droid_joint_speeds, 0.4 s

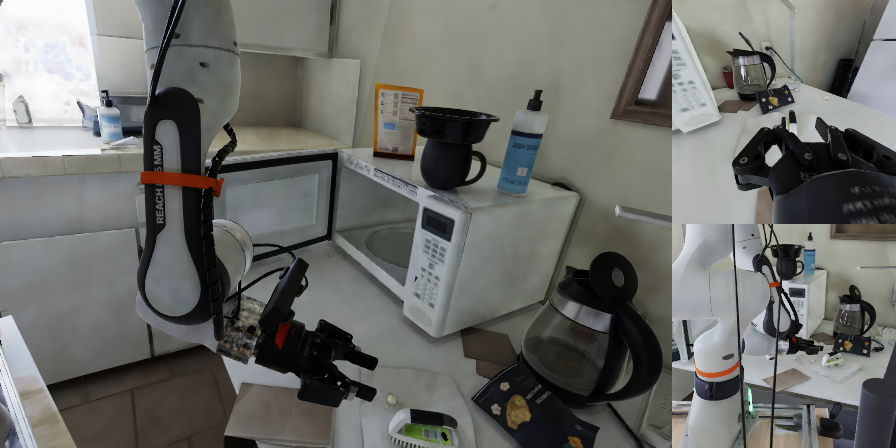R joints 11 35 -21 -148 -136 113 10, 434 -270 126, 56 -78 -27, -81 -58 -1, 57. Camera 66 -495 542, 70 60 -39, 68 -73 8

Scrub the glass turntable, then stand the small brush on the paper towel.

[0.01, 0.01, -0.01, 0.00, 0.01, 0.00, 0.01, 0.35]
